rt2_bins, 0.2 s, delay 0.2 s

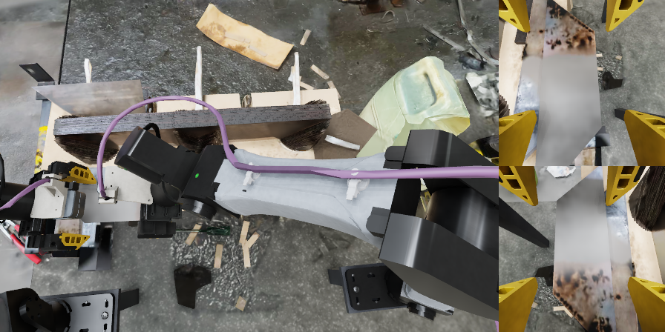R 194 147 41, 7 61 -79, 100 -5 5, 93. L 185 259 32, -1 -63 -78, -100 6 -4, 93. Camera 64 -12 575, 31 -6 -95, -9 -100 4

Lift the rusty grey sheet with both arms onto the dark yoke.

0 128 129 125 129 127 128 0 132 128 125 130 123 128 0
